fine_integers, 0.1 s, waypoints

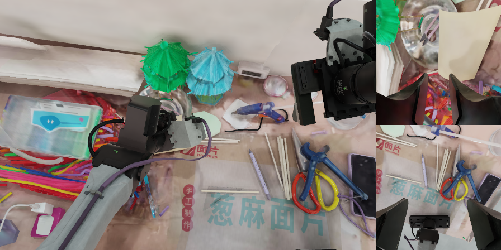R 283 -271 304, 46 2 -89, 1 -100 -2, 87. L 390 41 117, 55 -38 -75, -82 -9 -56, 30. Camera 86 17 798, 40 -8 -91, -20 -98 0
28266,-27122,30358,-30359,-139,-7322,8700,38972,4104,11687,-19573,20171,-10536,2994

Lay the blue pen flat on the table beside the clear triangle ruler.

28255,-27116,30364,-30357,-137,-7321,8700,34428,5597,11538,-24620,13022,-10550,2506
